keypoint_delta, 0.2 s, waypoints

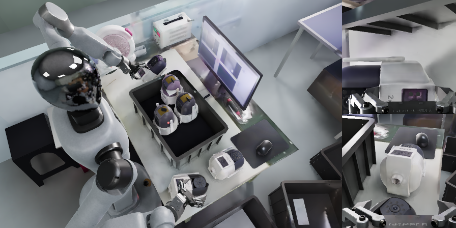R 130 1163 307, 57 58 58, 70 2 -71, 102. L -169 1211 1046, 53 80 27, -70 59 -40, 88. Camera 1346, 0 85 52, 100 0 0

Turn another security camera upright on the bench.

L486520489558460536490492497
